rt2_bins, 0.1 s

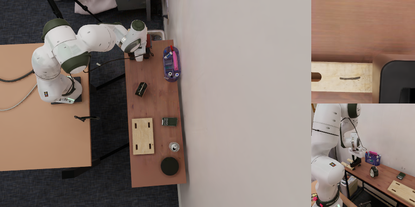R 465 221 83, -1 0 -100, -3 -100 0, 52. Camera 510 -334 1456, 2 14 -99, 100 -9 1

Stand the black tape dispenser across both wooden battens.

0 129 128 124 128 128 128 224
